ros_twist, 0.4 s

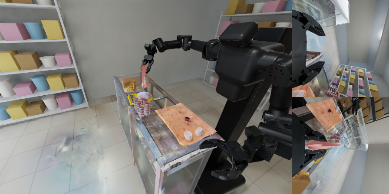R 486 -432 276, 50 58 -64, 76 -65 1, 33. L 478 330 144, 92 -27 -27, -28 -96 1, 103. Camera 783 530 618, -26 -82 -51, -95 31 0

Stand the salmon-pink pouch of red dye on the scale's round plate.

right_twist: {linear: {x: 0.004, y: -0.002, z: -0.057}, angular: {x: 0.00, y: 0.00, z: 0.00}}
right_gripper: {position: 0.000}
left_twist: {linear: {x: 0.000, y: 0.000, z: 0.000}, angular: {x: 0.00, y: 0.00, z: 0.00}}
left_gripper: {position: 0.103}
